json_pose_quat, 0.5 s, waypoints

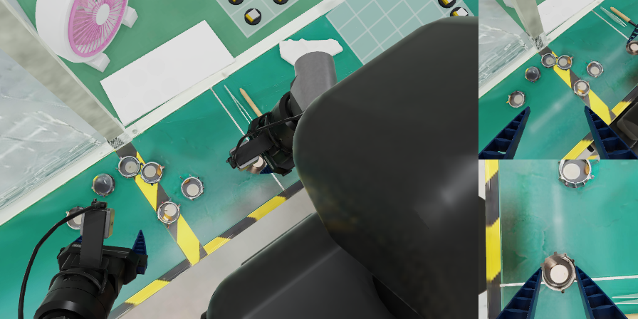R 236 -44 15, 1 38 -92, 100 -3 0, 44. L 251 257 151, 47 -37 -80, -65 -76 -3, 76. Camera 102 99 945, 17 -12 -98, -57 -82 0
{"right": {"position": [0.236, -0.044, 0.015], "rotation": [0.135, -0.703, -0.684, -0.141], "gripper": 0.044}, "left": {"position": [0.251, 0.257, 0.151], "rotation": [0.094, 0.889, -0.332, 0.300], "gripper": 0.076}}

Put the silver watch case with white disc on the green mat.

{"right": {"position": [0.253, -0.108, 0.055], "rotation": [0.123, -0.761, -0.619, -0.151], "gripper": 0.020}, "left": {"position": [0.253, 0.218, 0.126], "rotation": [0.089, 0.886, -0.371, 0.264], "gripper": 0.075}}
